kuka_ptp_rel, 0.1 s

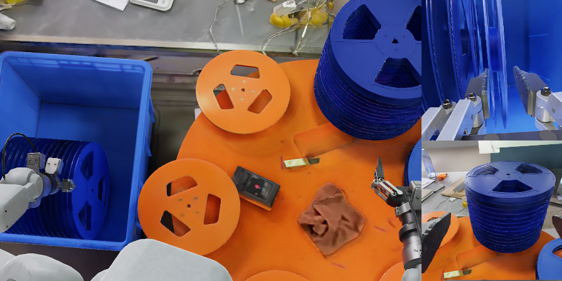R joints -76 50 52 119 44 -35 -14, 539 -315 398, 92 29 -27, 29 -96 -3, 100. L joints 50 -35 24 -53 -85 20 6, 361 521 -146, 33 -7 -94, 25 -96 16, 25. Camera -24 -82 1567, 36 13 -92, 34 -94 0

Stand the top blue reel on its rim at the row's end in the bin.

L: PTP_REL {A1 1.37, A2 2.30, A3 -0.60, A4 -3.71, A5 -1.61, A6 0.04, A7 -1.51}
L: GRIP(24.2)
